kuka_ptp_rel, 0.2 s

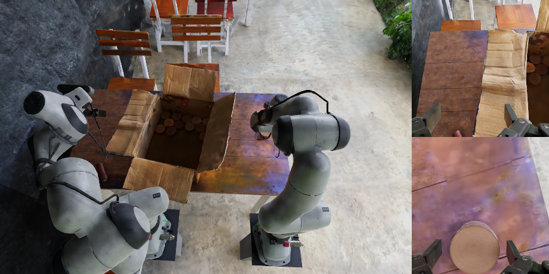R joints 8 21 -8 -135 5 160 12, 540 -297 35, 10 -3 -100, -27 -96 0, 87. L joints 22 -41 16 -148 -9 132 42, 379 526 389, 49 -1 -87, -2 -100 0, 87. Camera -188 20 1242, 49 2 -87, 5 -100 0

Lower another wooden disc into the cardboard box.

R: PTP_REL {A1 0.09, A2 -0.02, A3 -0.08, A4 0.04, A5 0.00, A6 -0.10, A7 -0.01}
R: GRIP(87.8)
L: GRIP(87.1)
